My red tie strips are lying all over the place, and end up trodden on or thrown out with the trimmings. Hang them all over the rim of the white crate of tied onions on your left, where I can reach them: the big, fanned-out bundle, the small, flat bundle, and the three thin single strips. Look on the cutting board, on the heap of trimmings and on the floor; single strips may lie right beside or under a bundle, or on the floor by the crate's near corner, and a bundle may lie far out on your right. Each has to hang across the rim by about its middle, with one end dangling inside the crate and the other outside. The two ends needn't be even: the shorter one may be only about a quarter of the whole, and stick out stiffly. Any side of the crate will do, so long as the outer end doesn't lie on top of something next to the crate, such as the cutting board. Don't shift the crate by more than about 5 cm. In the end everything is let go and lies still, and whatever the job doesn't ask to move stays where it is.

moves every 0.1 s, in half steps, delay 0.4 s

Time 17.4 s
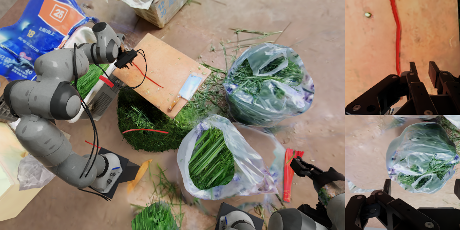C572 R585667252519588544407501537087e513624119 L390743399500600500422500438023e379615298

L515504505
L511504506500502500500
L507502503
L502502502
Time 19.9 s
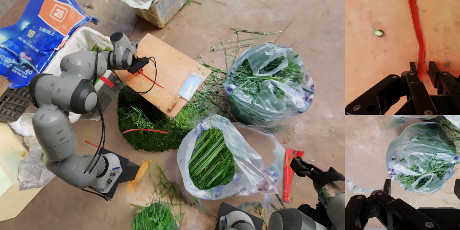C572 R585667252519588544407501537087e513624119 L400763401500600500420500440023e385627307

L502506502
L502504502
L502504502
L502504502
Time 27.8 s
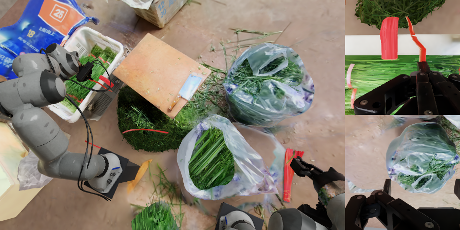C572 R585667252519588544407501537087e513624119 L315758391500600499445499416001e357621308

L502520502
L500514502
L502516502
L502518502
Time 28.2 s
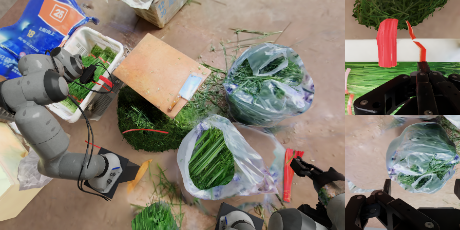C572 R585667252519588544407501537087e513624119 L316765390500600500445499416001e357624310

L502518500
L500514500
L500508502
hold
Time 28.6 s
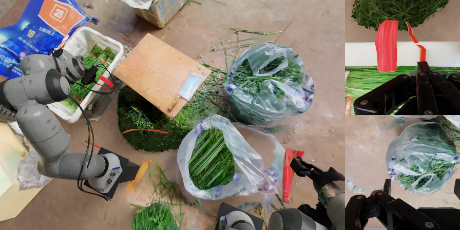C572 R585667252519588544407501537087e513624119 L316768390500600500445500416001e357625312

hold
hold
hold
L500500500500500500522
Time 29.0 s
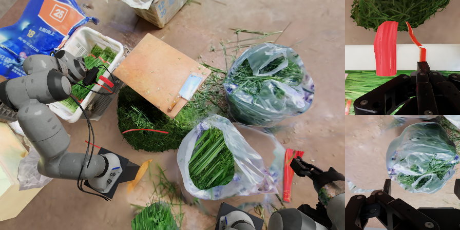C572 R585667252519588544407501537087e513624119 L316771389500600500445500416001e357627313

L500498500500500500522
L500496500500500500518
L500494500500500500509
L500474500
L500452498
L515416485
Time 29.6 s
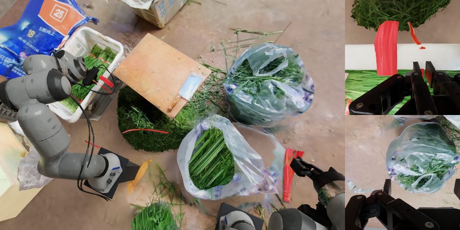C572 R585667252519588544407501537087e513624119 L316771390500600500445500416013e357627313

L531396473
L526430476
L507478486
L491516496
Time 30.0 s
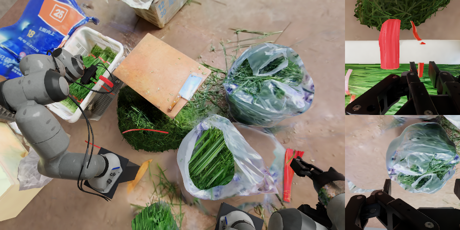C572 R585667252519588544407501537087e513624119 L316766391500600501445501417022e357625311

L498508502
L502494502
L499496496
L499502496
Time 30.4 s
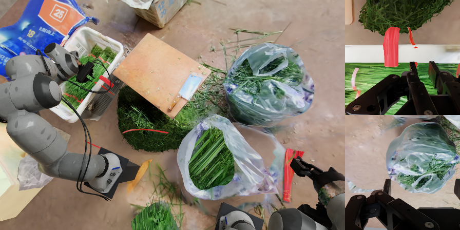C572 R585667252519588544407501537087e513624119 L320752387500600500445500416022e359615302

hold
hold
hold
hold
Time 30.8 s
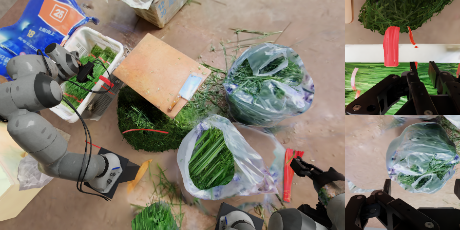C572 R585667252519588544407501537087e513624119 L320753387500600500445500416022e359616302

L519506484500496500500
L538512465500492500500
L553514452500488500500
L553510452500488500500
L544508458500490500500
L544508458502490500500
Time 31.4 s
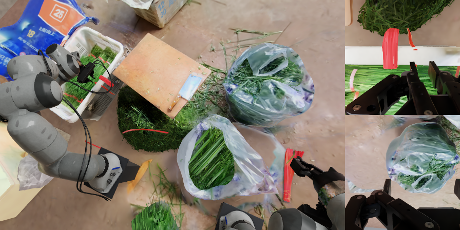C572 R585667252519588544407501537087e513624119 L322754385500600500447500415022e360615302

L547510453502488500500
L546510456500488500500
L548512457500488500500
L548512457500488500500
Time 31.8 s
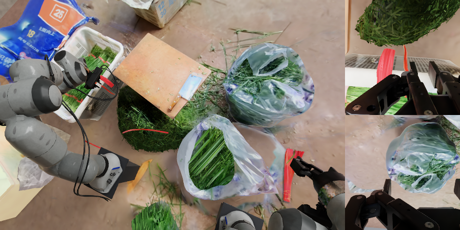C572 R585667252519588544407501537087e513624119 L332757376500600499454499411022e363612297

L546510456502490500500
L548510455502490500500
L548512455502488498500
L546514457500488500500
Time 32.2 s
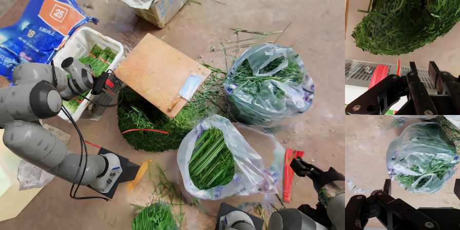C572 R585667252519588544407501537087e513624119 L342760367500600499462499408022e366609293

L548512457500488500500
L550512455500488500500
L546512457502490500500
L546514457502490500500
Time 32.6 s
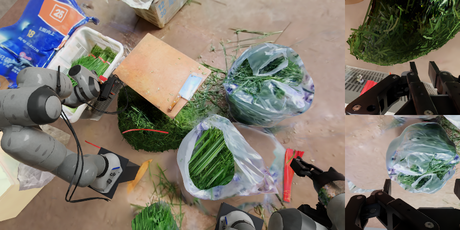C572 R585667252519588544407501537087e513624119 L351762359500600500468500405022e369607290

L548514455500488500500
L548512457500488500500
L546512457502490500500
L548516455502488498500
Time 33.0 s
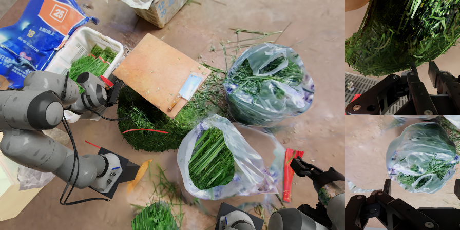C572 R585667252519588544407501537087e513624119 L360765350500600500476500403022e372606288

L546516456500488498500
L546516457500490500500
L543516460500490500500
L540516459500490500500
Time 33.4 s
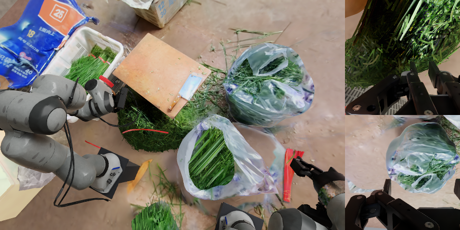C572 R585667252519588544407501537087e513624119 L371769340500600500485500401022e376606286

L523510475500492500500
L516506480500494500500
L516506478500494500500
L519508473
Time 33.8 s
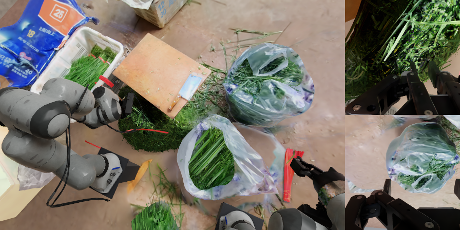C572 R585667252519588544407501537087e513624119 L379771332500600500492500400022e379607286

L514508481502496500500
L507506486
L506504489500496500500e509504502
L508504488e514504499
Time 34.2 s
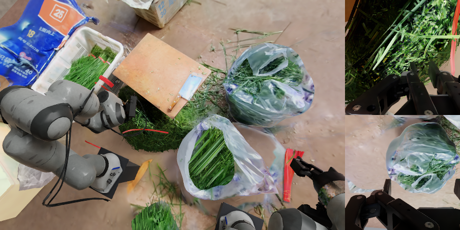C572 R585667252519588544407501537087e513624119 L385773326500600499497499400022e381608286

L514504489
L510506490500498500500
L505504493
L503502495
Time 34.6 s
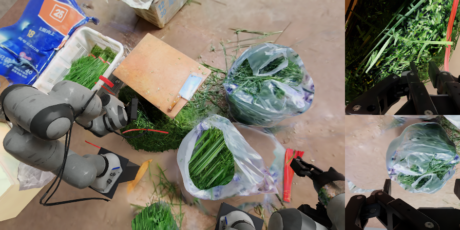C572 R585667252519588544407501537087e513624119 L386774323500600500500500400022e382608287

hold
hold
hold
L506510482
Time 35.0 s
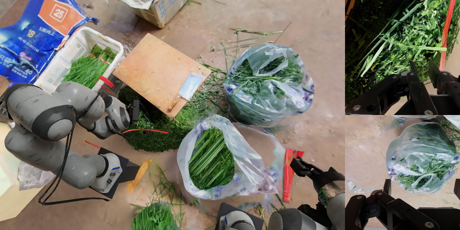C572 R585667252519588544407501537087e513624119 L388775321500600500500500400022e383609287

L515520464500498500500
L520534449
L522538450
L517530466
L512532479500498498500
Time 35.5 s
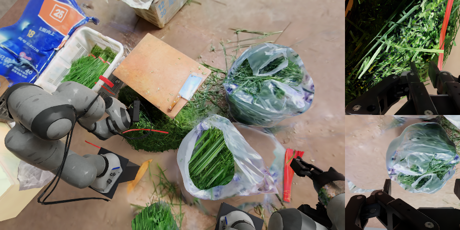C572 R585667252519588544407501537087e513624119 L389776318500600500501500400022e382610289

L511530485
L508534488
L503526495
L504518499
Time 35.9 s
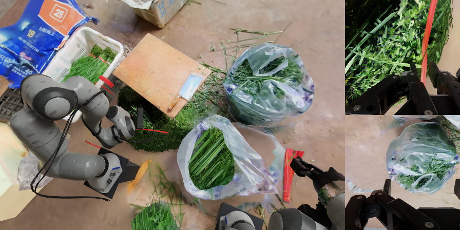C572 R585667252519588544407501537087e513624119 L392783310500600500502500400022e376620304

L502516500
L500518500e512518510
L500516502e515512505
L500512502
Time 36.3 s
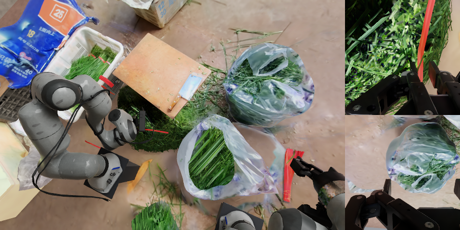C572 R585667252519588544407501537087e513624119 L394788307500600500502500400022e374627312

L502510498
L500512500
L500510502
L498506502e512502499
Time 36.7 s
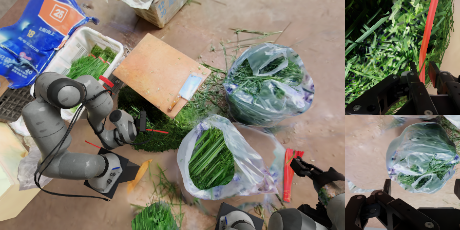C572 R585667252519588544407501537087e513624119 L394791308500600500502500400022e375631314

L498506500e513498495
L498504498
L500504498
L498504498
